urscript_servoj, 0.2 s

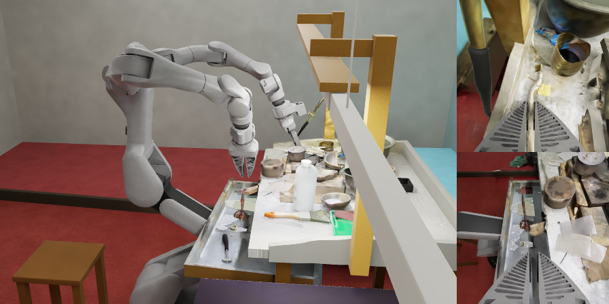R joints 60 -67 -156 -118 53 -26 50, 430 -196 281, 4 42 -91, 100 -10 0, 13. L joints -16 53 113 -92 -147 27 55, 651 266 218, 42 8 -91, 21 -98 1, 12. Camera 515 -1769 938, -9 94 -34, 100 9 0
servoj([1.0515, -1.1718, -2.7168, -2.0666, 0.9304, -0.4527, 0.8642]) # right
rq_move(227) # right
servoj([-0.2733, 0.9228, 1.9734, -1.6035, -2.5571, 0.4741, 0.9648]) # left
rq_move(229) # left

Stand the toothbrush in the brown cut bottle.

rq_move(223) # right
servoj([-0.3309, 0.9178, 2.0141, -1.6083, -2.5952, 0.4844, 0.9673]) # left
rq_move(255) # left
